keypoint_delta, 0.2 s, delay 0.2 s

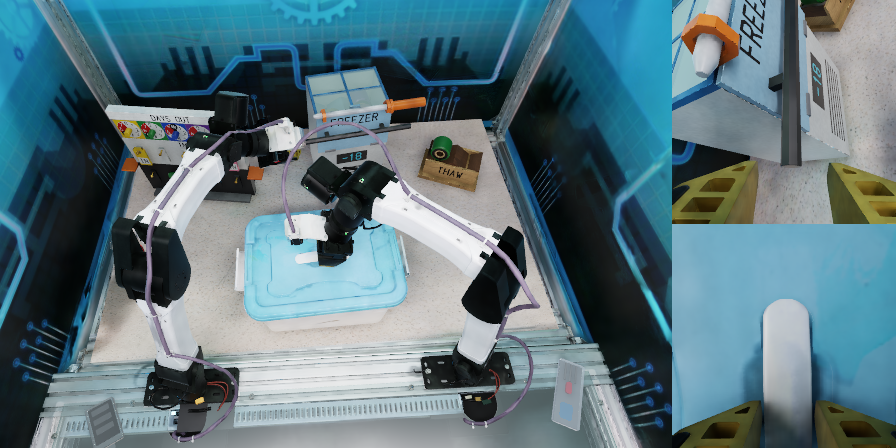R -25 742 393, -34 94 -5, -11 2 99, 24. L -95 689 655, 70 51 50, 17 57 -81, 35. Camera 945, 0 85 53, 100 0 0

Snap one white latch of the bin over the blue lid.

R502491497490498519494496492 L500500500501503496499497504
